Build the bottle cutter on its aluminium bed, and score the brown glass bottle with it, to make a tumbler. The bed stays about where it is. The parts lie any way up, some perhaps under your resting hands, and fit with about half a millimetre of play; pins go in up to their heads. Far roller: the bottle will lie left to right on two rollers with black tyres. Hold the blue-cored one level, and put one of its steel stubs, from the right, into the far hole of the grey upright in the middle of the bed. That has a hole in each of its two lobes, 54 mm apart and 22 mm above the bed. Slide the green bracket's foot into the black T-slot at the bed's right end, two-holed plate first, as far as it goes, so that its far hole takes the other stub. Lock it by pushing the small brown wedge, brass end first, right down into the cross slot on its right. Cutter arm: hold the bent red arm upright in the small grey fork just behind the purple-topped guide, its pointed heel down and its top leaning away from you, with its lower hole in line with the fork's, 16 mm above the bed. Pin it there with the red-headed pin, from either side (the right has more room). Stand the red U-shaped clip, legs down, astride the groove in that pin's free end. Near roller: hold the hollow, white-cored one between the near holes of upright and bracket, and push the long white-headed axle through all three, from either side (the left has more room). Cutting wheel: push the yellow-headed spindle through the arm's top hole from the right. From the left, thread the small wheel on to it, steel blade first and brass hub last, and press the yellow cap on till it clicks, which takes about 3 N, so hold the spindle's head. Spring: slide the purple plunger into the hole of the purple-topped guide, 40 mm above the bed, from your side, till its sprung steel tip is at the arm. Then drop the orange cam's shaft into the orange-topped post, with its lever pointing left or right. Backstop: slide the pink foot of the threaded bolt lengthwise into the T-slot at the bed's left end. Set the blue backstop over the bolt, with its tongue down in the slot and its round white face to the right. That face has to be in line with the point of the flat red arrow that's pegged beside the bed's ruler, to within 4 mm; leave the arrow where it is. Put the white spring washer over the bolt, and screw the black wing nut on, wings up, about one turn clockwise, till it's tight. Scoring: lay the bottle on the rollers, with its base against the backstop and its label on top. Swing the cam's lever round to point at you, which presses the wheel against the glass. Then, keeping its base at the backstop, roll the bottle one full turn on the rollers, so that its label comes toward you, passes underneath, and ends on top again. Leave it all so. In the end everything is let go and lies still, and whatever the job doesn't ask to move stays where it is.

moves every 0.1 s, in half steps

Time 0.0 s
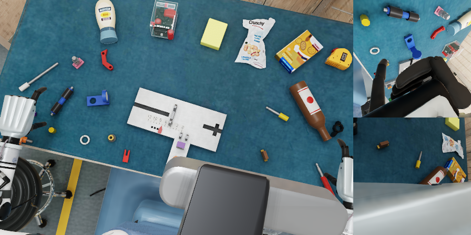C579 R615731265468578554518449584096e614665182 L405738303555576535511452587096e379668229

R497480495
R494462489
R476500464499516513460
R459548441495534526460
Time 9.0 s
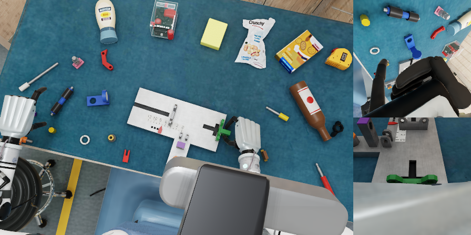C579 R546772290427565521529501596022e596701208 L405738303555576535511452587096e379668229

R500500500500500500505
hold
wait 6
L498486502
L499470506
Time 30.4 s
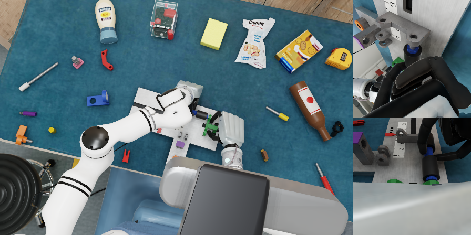C579 R533772294427565521529501596024e587705215 L518770306535569436521560577015e461681268

L492504502
L488506503
L488506503
L488506503
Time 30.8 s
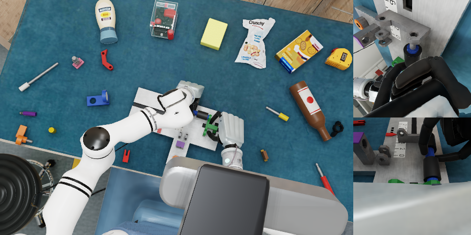C579 R533772294427565521528501596024e587705215 L518770306535569436521560577015e461681268

L488504503
L488504503
L488504503
L488504503
L488504503
L488504503
L488504503
L490504502
L492504502
L494502499
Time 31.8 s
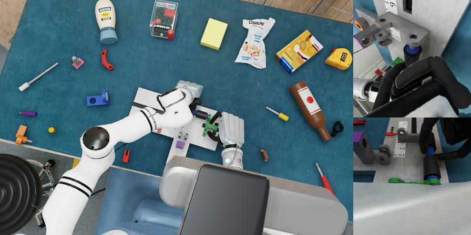C579 R533772294427565521528501596024e588705215 L518770306535569437521560577015e461681268

L496502499
L494502501
L496502501
L496502501
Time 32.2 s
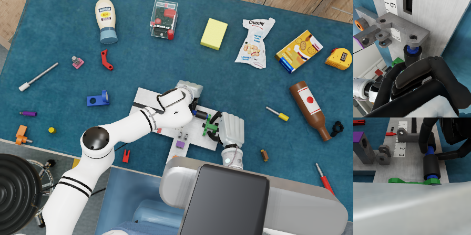C579 R533772294427565521528501596025e588705215 L518770306535569437521560577015e461681268

L496502499
L496502499
L496502499
L496502501
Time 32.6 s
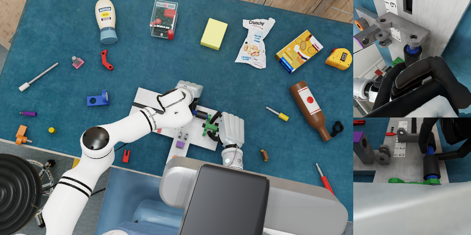C579 R533772294427565521528501596025e588705215 L518770306535569437521560577015e461681268

L496504501
L496504499
L496502501
R495500503 L496502501
R489500504 L496502499
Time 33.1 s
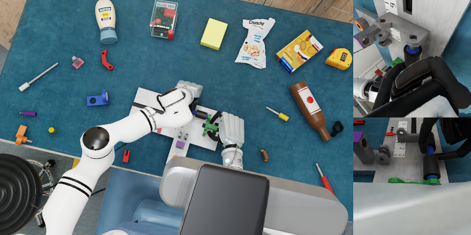C579 R533772294427565521529501596025e587705215 L518770306535569437521560577015e461681268

R485500505 L496502499
R483500506 L496502499
R486500503 L496502501
R500500500500500500500 L496502501
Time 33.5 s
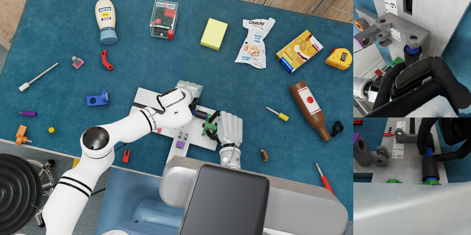C579 R532773295427565522530501596025e586706216 L518770306535569437520560577015e461681268

hold
hold
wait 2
R503500497
R509498494
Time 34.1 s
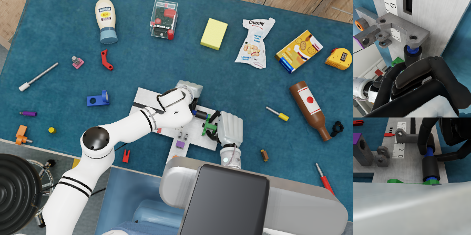C579 R532772294427565521529501596025e586705216 L518770306535569437520560577015e461681268

R507500496
L498500500500498500490
L498500502500496498490
hold
